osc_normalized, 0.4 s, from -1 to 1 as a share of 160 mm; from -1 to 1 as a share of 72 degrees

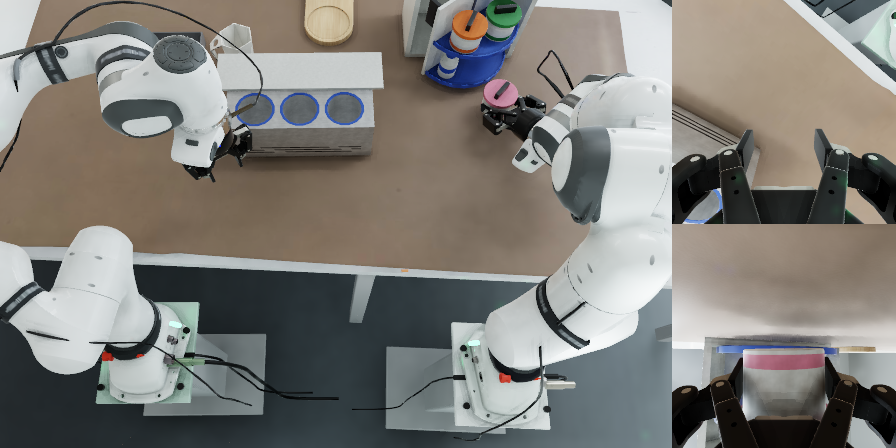R 580 -386 41, 79 43 -45, -48 87 -1, 71. L 287 215 172, 0 0 -100, -59 81 0, 60. Camera -187 -27 1094, 37 1 -93, 6 -100 1

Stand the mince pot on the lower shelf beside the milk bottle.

[0.134, -0.037, -0.012, 0.002, 0.004, -0.030, 0.30, 0.000, 0.000, 0.000, 0.000, 0.000, 0.000, -0.37]
